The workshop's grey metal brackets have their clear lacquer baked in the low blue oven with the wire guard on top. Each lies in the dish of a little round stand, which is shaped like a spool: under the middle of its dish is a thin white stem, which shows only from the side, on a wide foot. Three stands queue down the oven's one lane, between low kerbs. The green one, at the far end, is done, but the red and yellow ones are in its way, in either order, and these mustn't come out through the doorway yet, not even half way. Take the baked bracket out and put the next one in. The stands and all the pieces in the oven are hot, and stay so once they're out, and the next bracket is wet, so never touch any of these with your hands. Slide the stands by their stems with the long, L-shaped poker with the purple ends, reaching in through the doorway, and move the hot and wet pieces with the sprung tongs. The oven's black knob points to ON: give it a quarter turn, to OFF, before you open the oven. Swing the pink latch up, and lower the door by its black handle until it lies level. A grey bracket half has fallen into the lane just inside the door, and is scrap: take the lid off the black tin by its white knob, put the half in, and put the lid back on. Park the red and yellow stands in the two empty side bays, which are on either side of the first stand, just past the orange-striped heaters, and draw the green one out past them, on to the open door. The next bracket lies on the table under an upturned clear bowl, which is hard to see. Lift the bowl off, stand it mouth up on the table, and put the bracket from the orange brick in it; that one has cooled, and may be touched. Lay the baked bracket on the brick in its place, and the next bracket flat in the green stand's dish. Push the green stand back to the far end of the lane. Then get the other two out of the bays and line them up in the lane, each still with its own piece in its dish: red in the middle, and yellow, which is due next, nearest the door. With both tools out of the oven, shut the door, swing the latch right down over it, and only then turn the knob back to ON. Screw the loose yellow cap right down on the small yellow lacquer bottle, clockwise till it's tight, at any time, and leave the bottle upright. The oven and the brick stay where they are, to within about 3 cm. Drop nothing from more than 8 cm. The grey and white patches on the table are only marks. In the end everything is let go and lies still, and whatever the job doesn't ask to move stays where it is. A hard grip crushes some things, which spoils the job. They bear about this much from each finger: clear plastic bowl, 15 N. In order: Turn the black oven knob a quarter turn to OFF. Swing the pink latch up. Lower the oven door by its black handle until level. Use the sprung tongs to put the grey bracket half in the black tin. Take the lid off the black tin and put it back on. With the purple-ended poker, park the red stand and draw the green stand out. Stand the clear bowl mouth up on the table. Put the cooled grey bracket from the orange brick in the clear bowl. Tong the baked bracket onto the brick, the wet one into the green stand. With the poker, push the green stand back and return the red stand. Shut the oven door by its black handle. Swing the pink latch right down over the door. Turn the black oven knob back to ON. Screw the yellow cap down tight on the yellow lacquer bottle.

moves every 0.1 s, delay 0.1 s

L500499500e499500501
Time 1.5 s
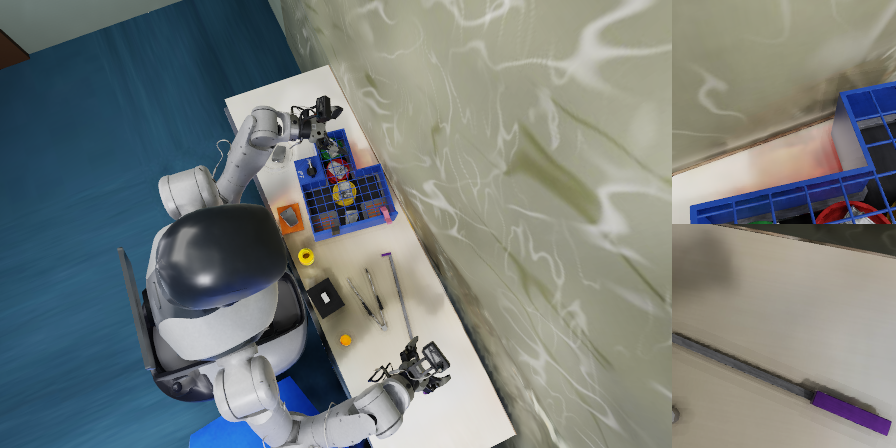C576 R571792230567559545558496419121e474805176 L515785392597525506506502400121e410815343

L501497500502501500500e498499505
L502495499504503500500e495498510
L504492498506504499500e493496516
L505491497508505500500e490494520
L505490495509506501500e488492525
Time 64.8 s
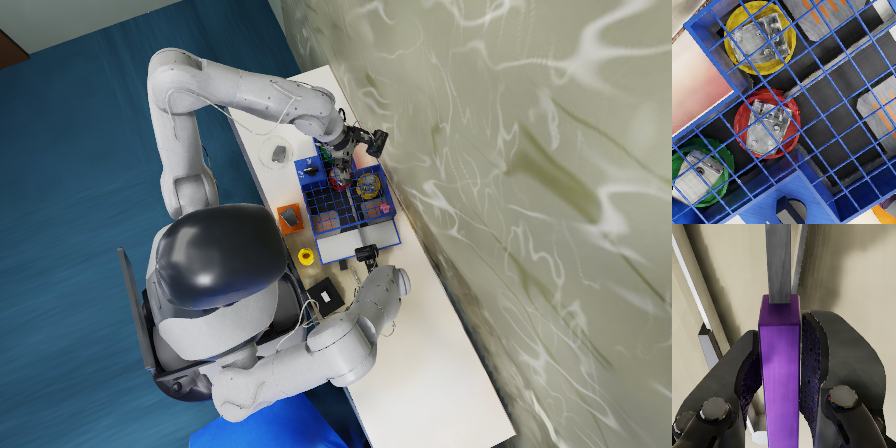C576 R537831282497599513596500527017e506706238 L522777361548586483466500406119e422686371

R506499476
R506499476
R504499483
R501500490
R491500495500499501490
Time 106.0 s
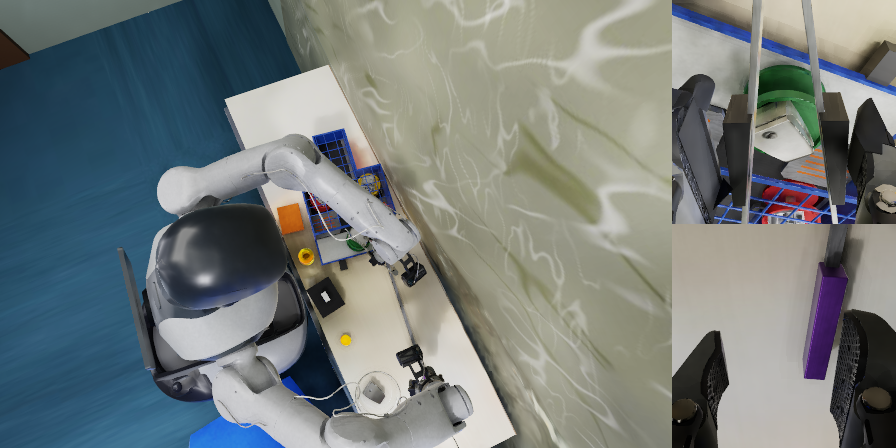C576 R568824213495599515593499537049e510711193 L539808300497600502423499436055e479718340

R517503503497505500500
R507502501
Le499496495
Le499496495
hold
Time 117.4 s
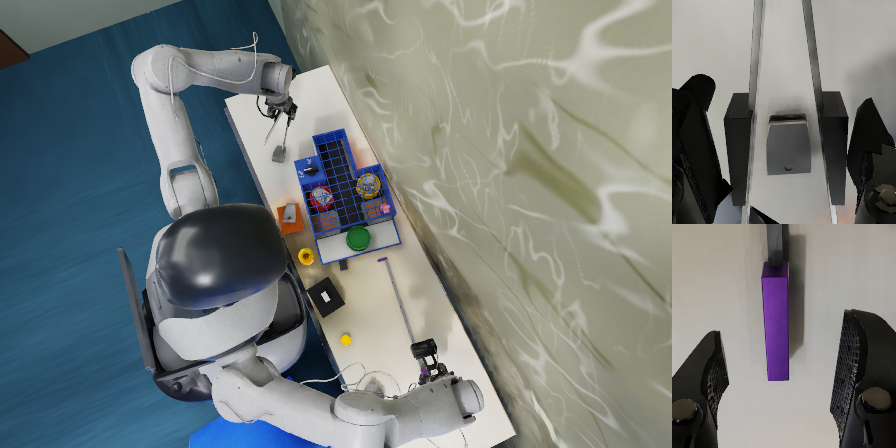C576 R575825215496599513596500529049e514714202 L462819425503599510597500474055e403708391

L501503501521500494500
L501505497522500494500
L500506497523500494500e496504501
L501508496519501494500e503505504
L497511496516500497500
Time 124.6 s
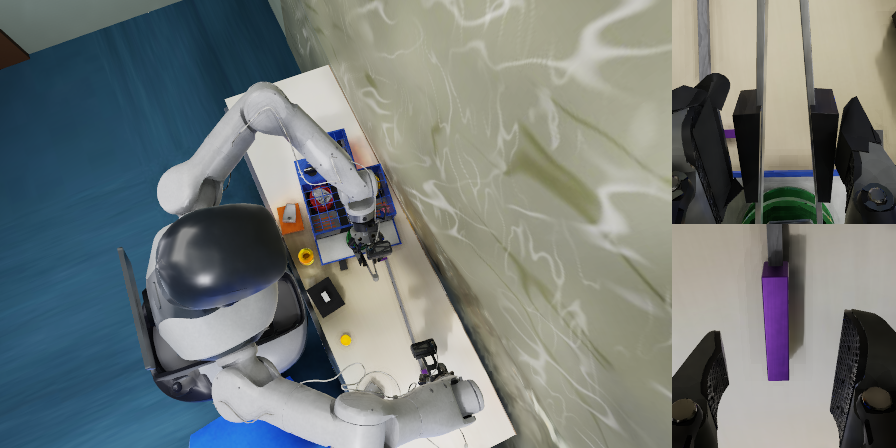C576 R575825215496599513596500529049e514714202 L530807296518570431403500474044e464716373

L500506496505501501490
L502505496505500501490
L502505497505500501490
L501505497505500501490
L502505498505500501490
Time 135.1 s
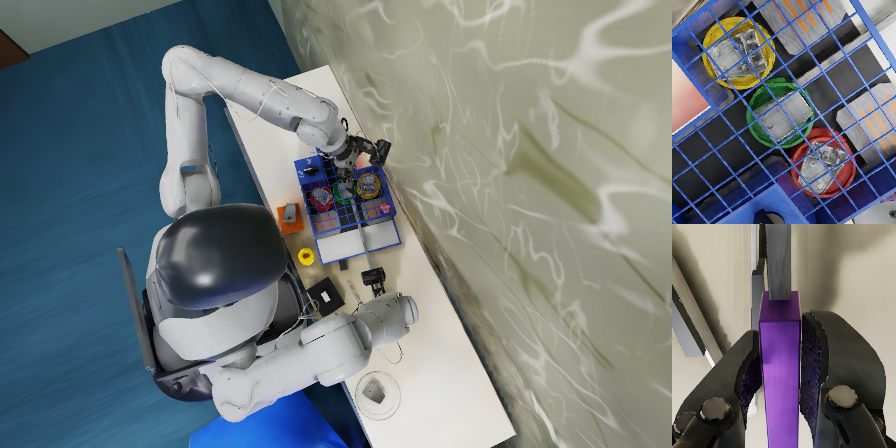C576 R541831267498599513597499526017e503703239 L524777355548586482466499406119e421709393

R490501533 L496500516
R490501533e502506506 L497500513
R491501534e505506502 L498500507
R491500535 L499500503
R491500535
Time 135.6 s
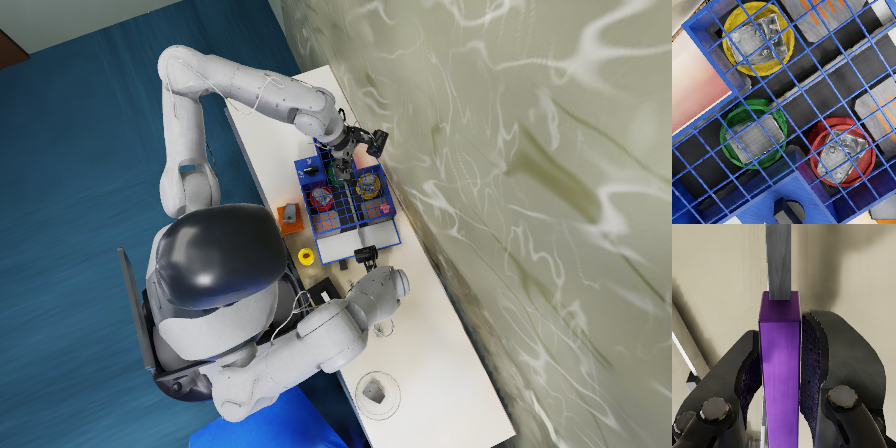C576 R536831283497599512596499527017e502705245 L523777361548586482467499406119e417712394

R491501534
R491501533e507510503
R491501531e511511499
R492500526
R495500519
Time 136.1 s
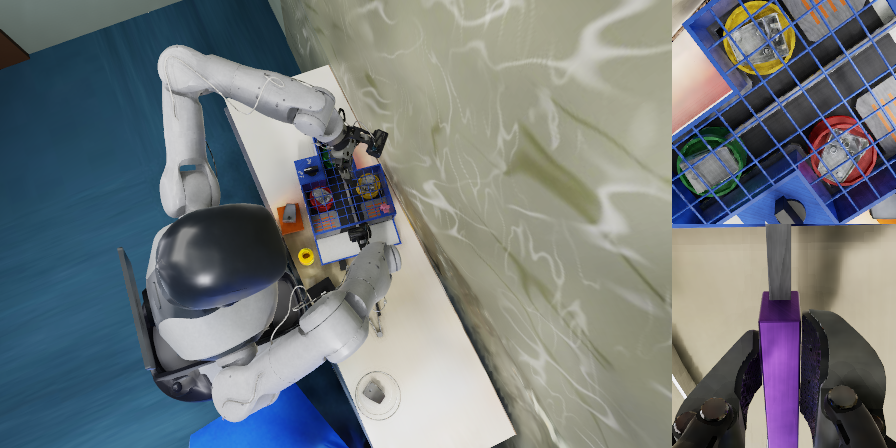C576 R532831299498599512596499527017e503709249 L522777361548586483466499406119e417712394

R497500513
R497501512e509508495
R498501507e510507493
R498500504
R500499503
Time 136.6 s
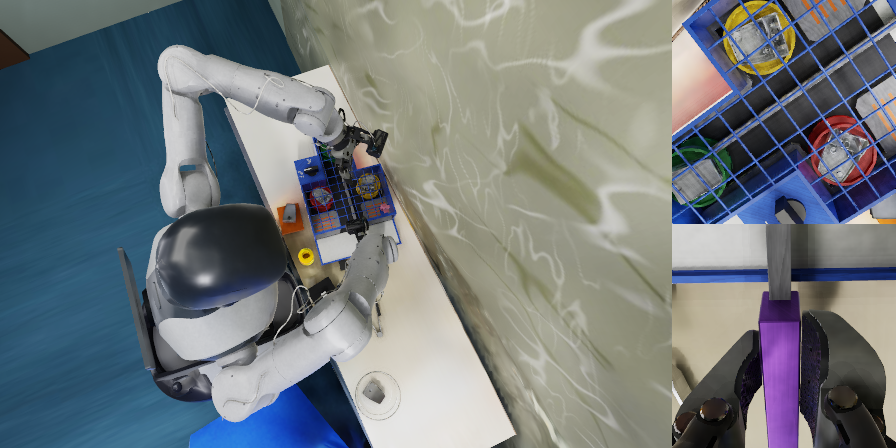C576 R530832303498599512596499527017e505712249 L522777361548586483466500406119e417712394

R500499503
R500499503
R500499503
R500499503
R500500503
R499500502
R499500502
R499500502
R499500502
R499499502
R501499494
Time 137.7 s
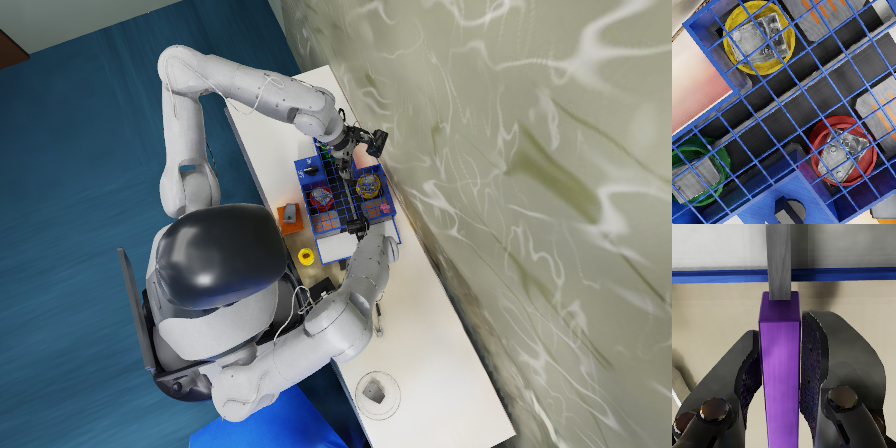C576 R531832304498599512596499527017e505711248 L522777361548586483466500406119e417712394

R503500486
R508500470
R512501457e509492472
R514500452e509492469
R512500454
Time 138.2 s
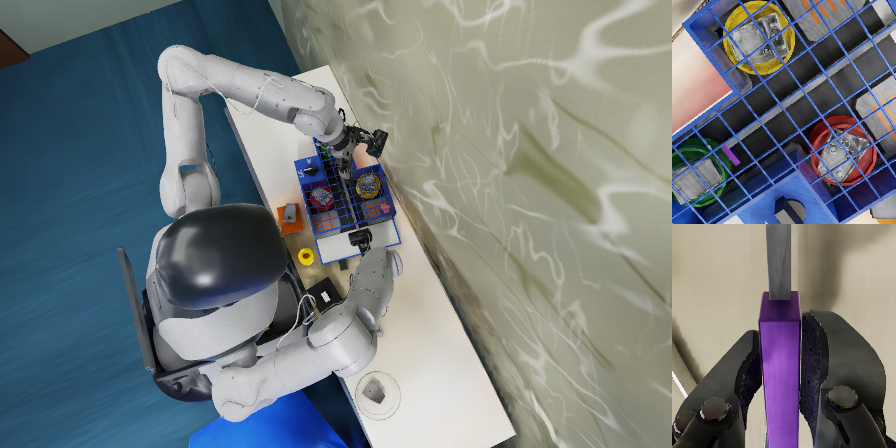C576 R533832293497599513596499528017e507709241 L522777361548586483466500406119e417712394

R512500453
R511500453
R511500453
R511500453
R502500460
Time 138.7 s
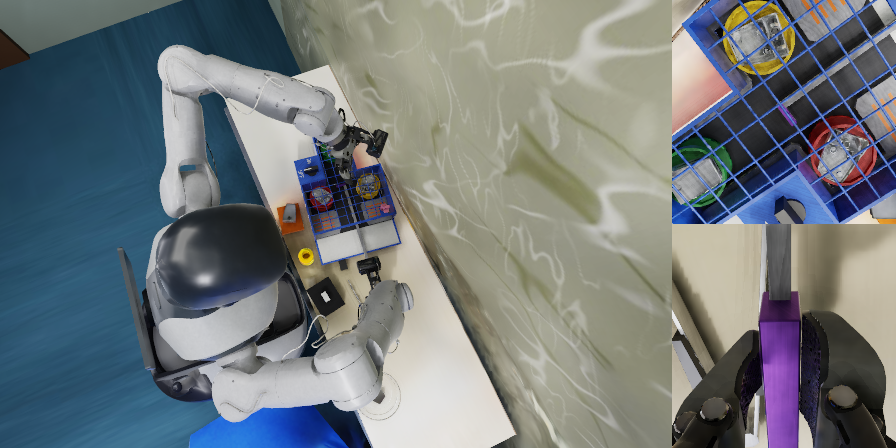C576 R539831271498599514596498528017e509705227 L522777361548586483466500406119e417712394

R492500467499500501490
R478500477500498501490
R469501483500497500490
R463501487499496501490
R463500487499496501490
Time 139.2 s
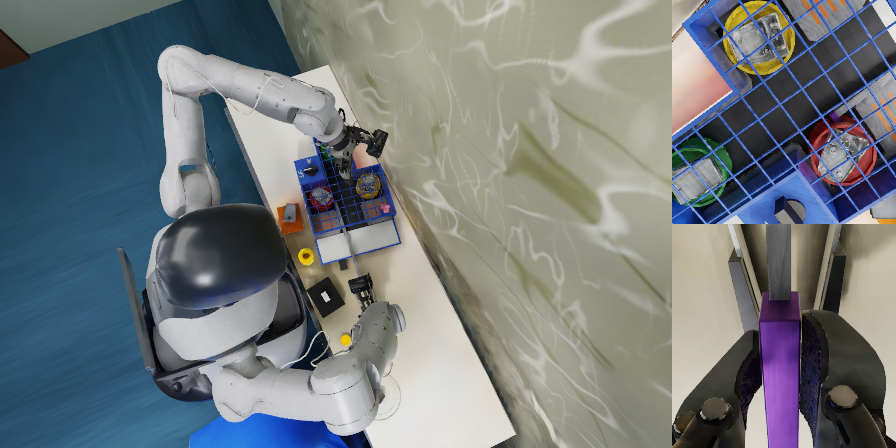C576 R531832260497599514595499531017e507701219 L522777361548586483466500406119e417712394

R475500498
R484500508
R492500515
R492501516
R499502513
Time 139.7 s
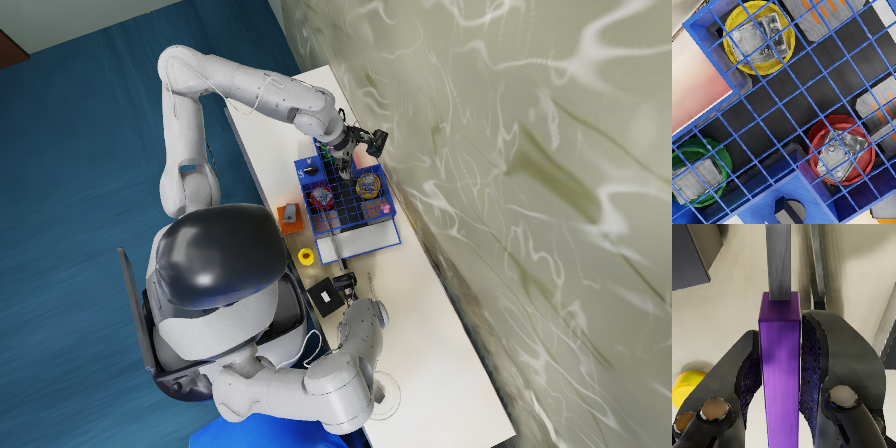C576 R521831263496599514594499533017e505699221 L522777361548586483466500406119e417712394

R506502510
R515501505498502500490
R520501503499504500490
R524501502499504499490
R524502500499504500490
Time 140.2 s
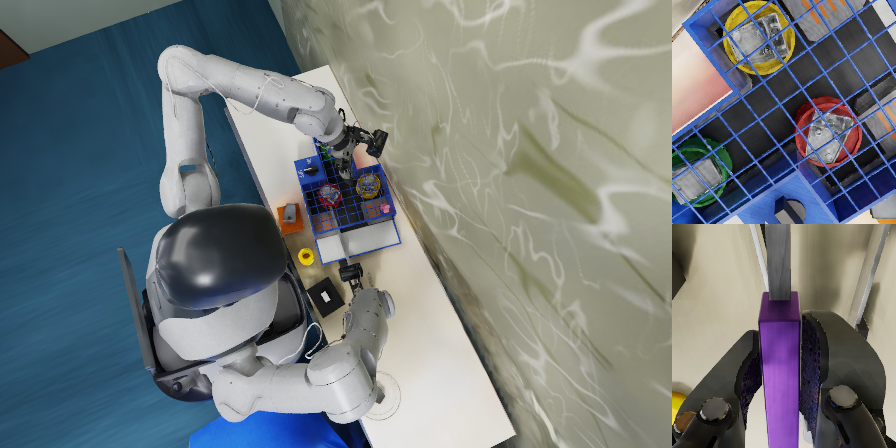C576 R527831269496599514595499531017e506701224 L522777361548586483466500406119e417712394

R520502500499503500490
R516502499498503499490
R506502493
R498502488
R499501481
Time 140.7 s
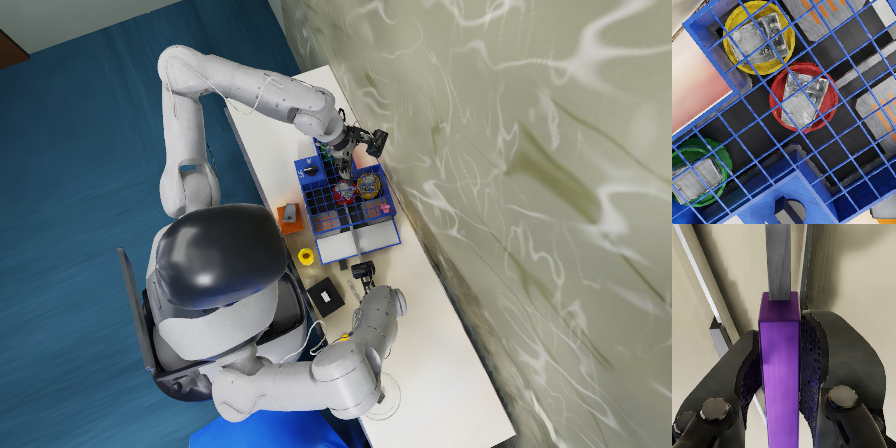C576 R533831270497599514596499527017e508704225 L522777361548586483466500406119e417712394

R504500476
R508500476
R509501478
R515501489
R522500498
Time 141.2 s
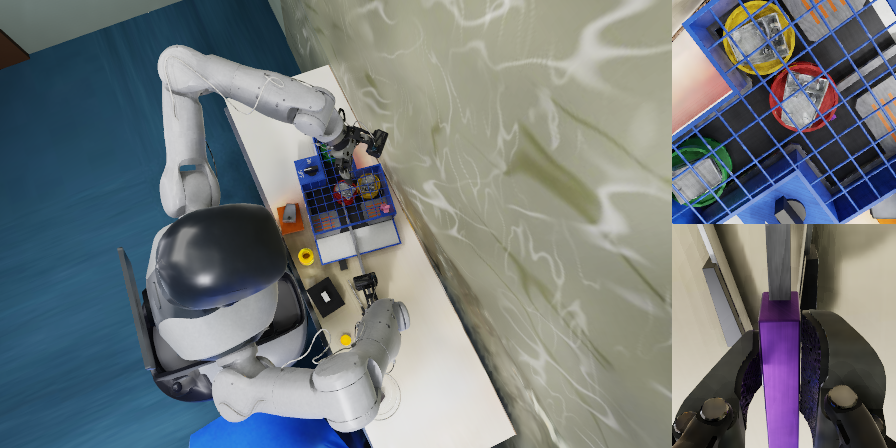C576 R536831261497599513596499527017e508703220 L522777361548586483466500406119e417712394

R516501506
R505502510
R496502514
R495501516
R494501519
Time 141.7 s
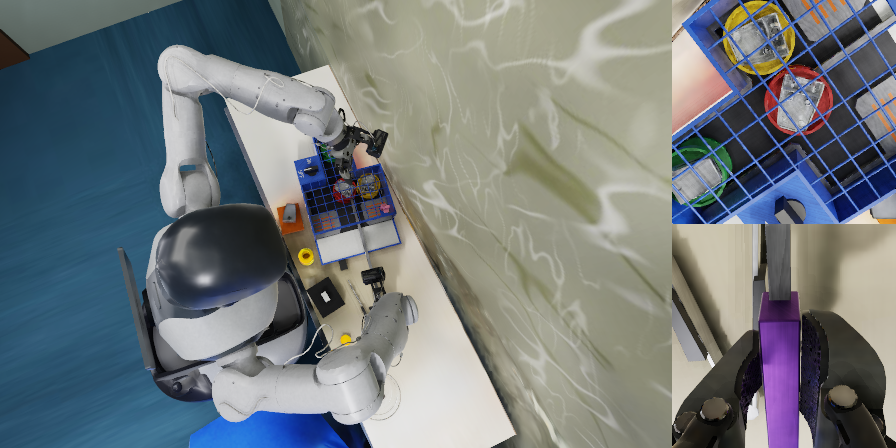C576 R541831267497599514597499526017e510705224 L522777361548586483466500406119e417712394

R493501521
R493502522
R493502522
R494502521
R494501519
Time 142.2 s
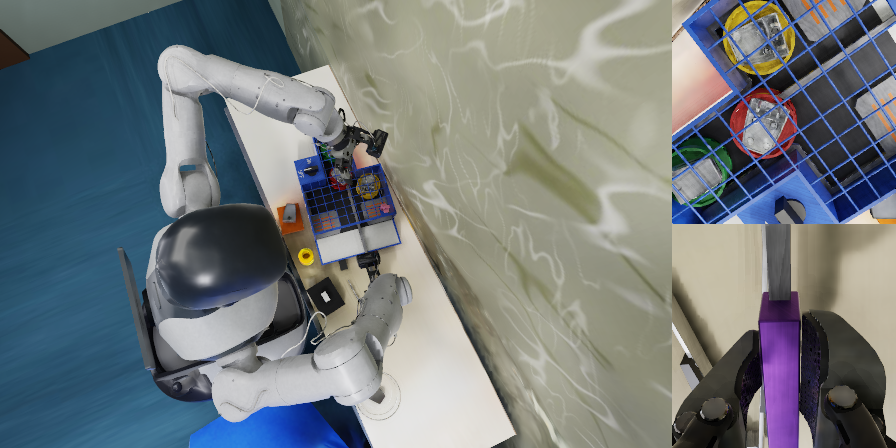C576 R537831279497599514597499526017e509707231 L522777361548586483466500406119e417712394

R496501513
R497502509
R499502503
hold
hold
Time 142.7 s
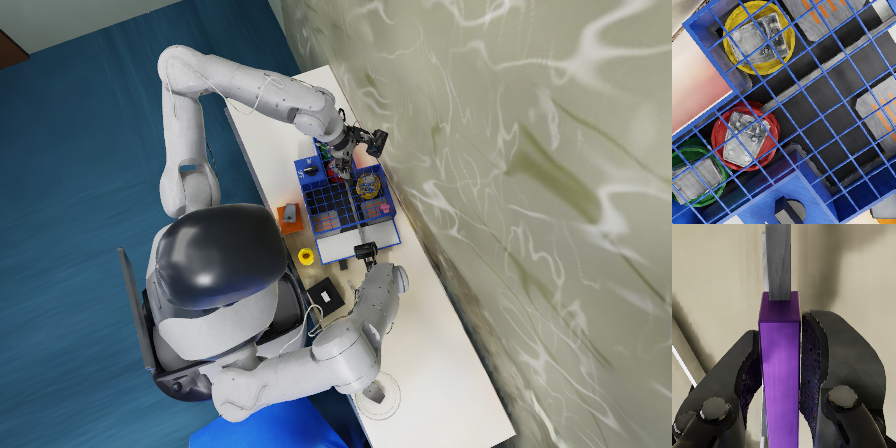C576 R536831284497599513597499526017e509708235 L522777361548586483466500406119e417712394

hold
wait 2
R501500492
R504500485
R510500470
R514500458
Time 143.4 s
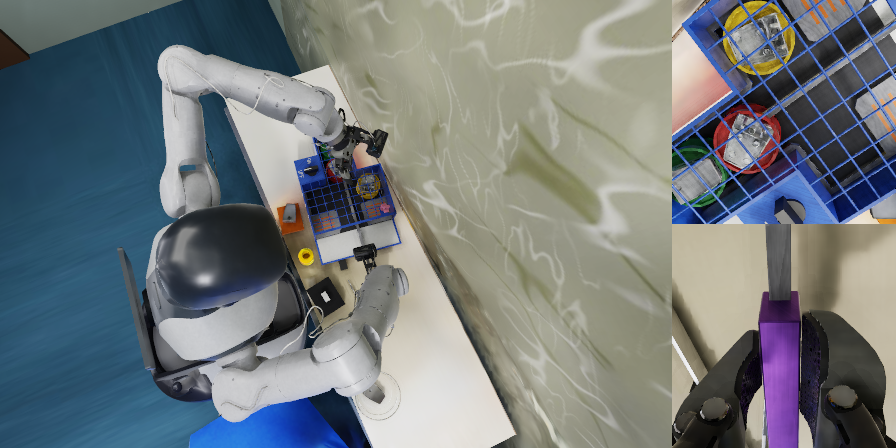C576 R536832282497599514596499527017e509707233 L522777361548586483466500406119e417712394

R515500453
R514500454
R520500470500505501490
R525500485500509501490
R530500500500511499490
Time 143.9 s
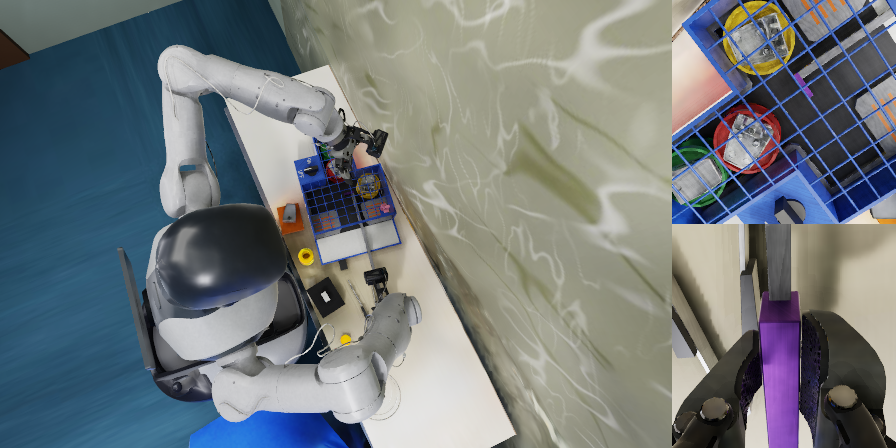C576 R544831265497599514597500523017e511706223 L522777361548586483466500406119e417712394

R530501506499512500490
R516501512499506500490
R503501515
R495502516
R496501516
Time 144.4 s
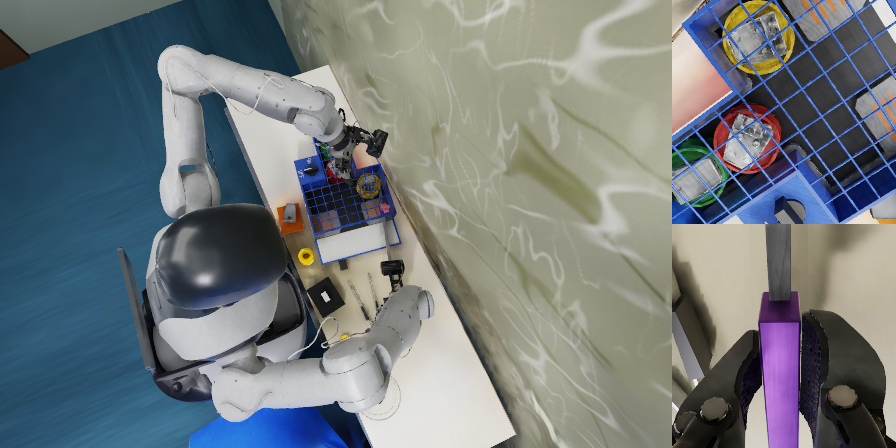C576 R552831272498599515599500511017e513710227 L522777361548586483466500406119e417712394

R494501510
R493501504
R488501493498497500490
R485500487498494500490
R482500485499492500490
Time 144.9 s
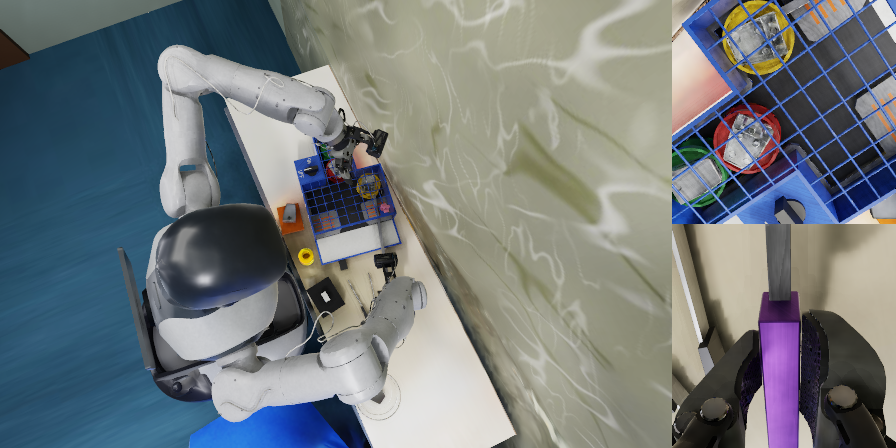C576 R547832276498599514599500515017e512709230 L522777361548586483466500406119e417712394

R481500484499492500490
R484500486499494500490
R489499488499495500490
R501499494
R511500499
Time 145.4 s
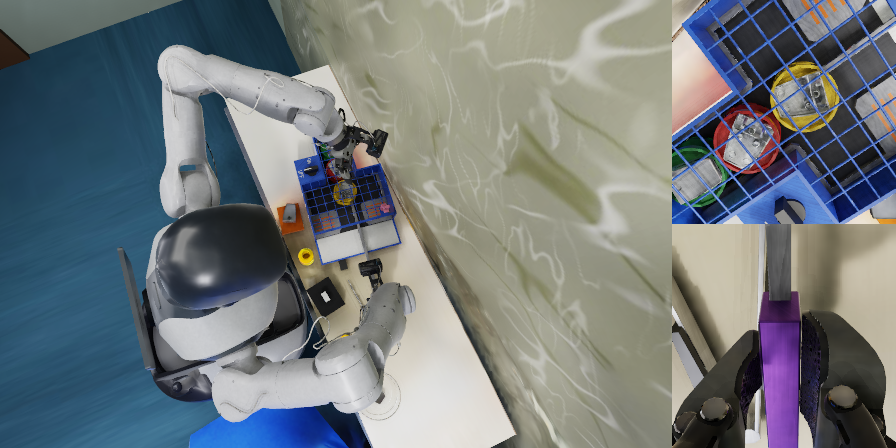C576 R539831272496599514596500527017e510706228 L522777361548586483466500406119e417712394

R519501502
R522501503
R520501496
R517501489
R512502478
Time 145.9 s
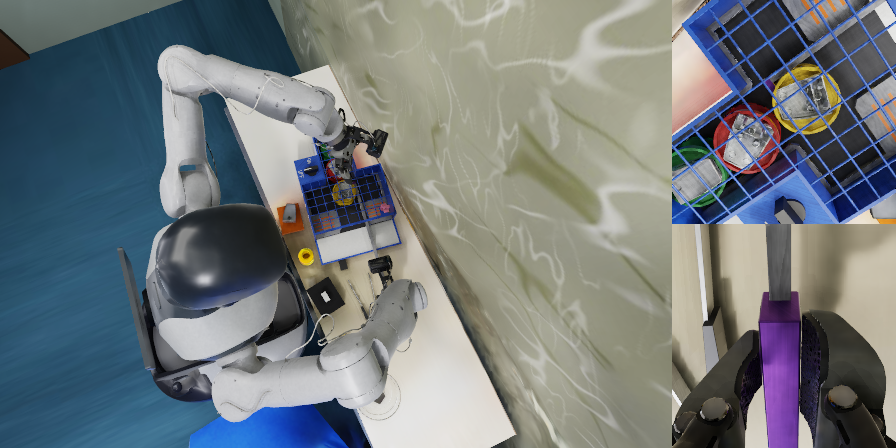C576 R547831274496599514596500528017e512709228 L522777361548586483466500406119e417712394

R510501471
R507500474
R505500481
R502500488
R501500492
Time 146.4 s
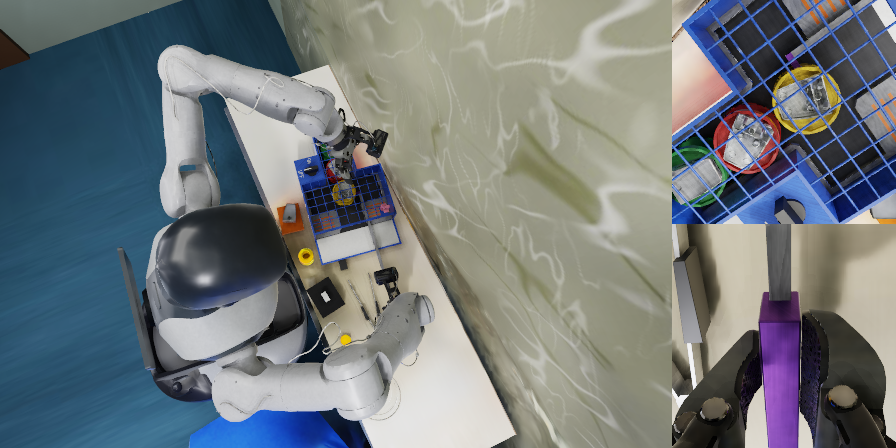C576 R551831265497599514596500527017e513709224 L522777361548586483466500406119e417712394

R501500495
R501500495
R501500495
R501500495
R501500495
R501500495
R501500496
R500500498
R500501499
